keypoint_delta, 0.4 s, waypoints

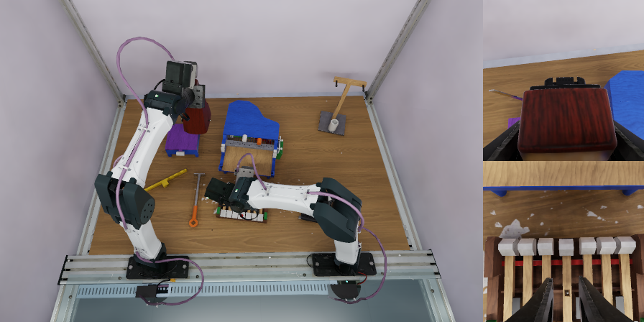R 1 884 376, 6 85 52, 99 1 -13, 18. L -165 661 634, 6 63 77, 100 2 -9, 56. Camera 968, -1 87 50, 100 1 0

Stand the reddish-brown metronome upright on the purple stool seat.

R500500500504500499495500500 L442540489455486514535489503
